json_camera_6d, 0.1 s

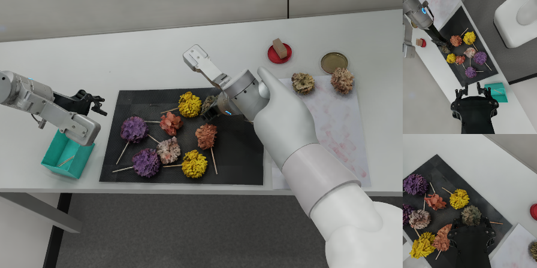R 30 -69 956, -23 0 97, 72 -67 17, 46. L -223 -32 813, 47 21 86, -46 89 4, 27. Camera 853, -19 -44 -88
{"right": {"position": [0.030, -0.069, 0.956], "rotation": [-0.650, -0.744, -0.155, 0.724, -0.668, 0.170], "gripper": 0.046}, "left": {"position": [-0.223, -0.032, 0.813], "rotation": [0.754, 0.408, -0.515, -0.456, 0.889, 0.037], "gripper": 0.027}}

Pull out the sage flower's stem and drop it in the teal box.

{"right": {"position": [0.029, -0.070, 0.953], "rotation": [-0.650, -0.744, -0.154, 0.724, -0.668, 0.172], "gripper": 0.000}, "left": {"position": [-0.215, -0.036, 0.802], "rotation": [0.712, 0.476, -0.517, -0.515, 0.854, 0.076], "gripper": 0.028}}
